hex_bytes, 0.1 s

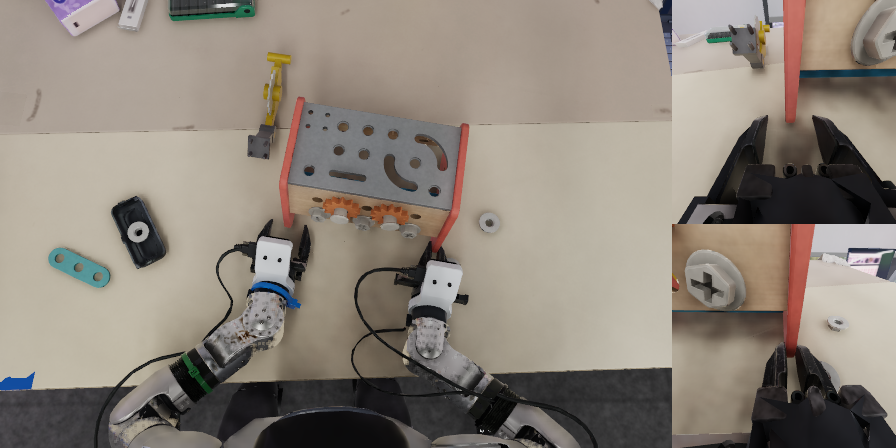R 160 824 182, 17 32 93, 98 -1 -18, 11. L -68 831 216, 15 35 92, 99 1 -17, 50. Camera 847, 1 97 26, 100 -1 0

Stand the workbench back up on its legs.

800800800800800800FFF7FA8027FE8037F8809573
